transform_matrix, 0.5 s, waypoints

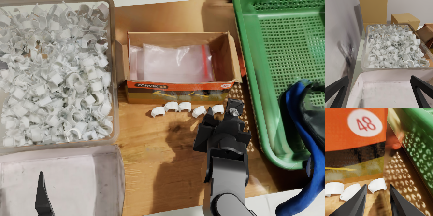R 560 -150 22, 81 -20 -55, -23 -97 1, 36. L 438 241 144, 93 2 -36, 1 -100 -3, 99. Camera 373 56 709, 29 -12 -95, -10 -99 9
right matrix: 0.541 -0.233 0.808 0.560 -0.125 -0.972 -0.197 -0.150 0.832 0.005 -0.555 0.022; gripper: 0.036
left matrix: 0.358 0.007 0.934 0.438 -0.027 -0.999 0.018 0.241 0.933 -0.031 -0.358 0.144; gripper: 0.099

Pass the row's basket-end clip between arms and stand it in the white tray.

right matrix: 0.541 -0.224 0.811 0.565 -0.120 -0.975 -0.189 -0.152 0.832 0.005 -0.554 0.016; gripper: 0.038
left matrix: 0.359 0.007 0.933 0.438 -0.027 -0.999 0.018 0.241 0.933 -0.031 -0.358 0.144
